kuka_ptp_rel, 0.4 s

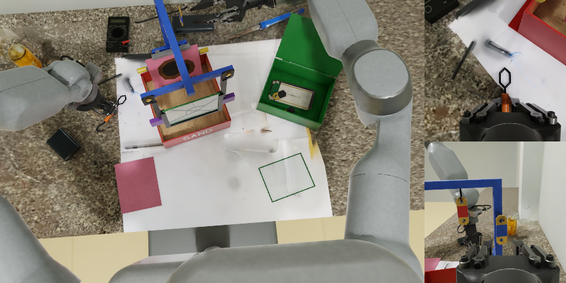R joints 20 70 -83 23 96 17 -88, 646 4 277, -10 96 -24, 99 10 -1, 36. L joints -43 -57 126 -81 -105 27 9, 511 281 12, 14 -11 -98, -62 -79 0, 16. Camera 129 1 1044, 24 -2 -97, -7 -100 0

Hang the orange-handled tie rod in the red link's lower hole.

R: GRIP(36.3)
L: PTP_REL {A1 -1.95, A2 0.55, A3 0.37, A4 -1.35, A5 0.25, A6 0.75, A7 0.38}
L: GRIP(0.0)
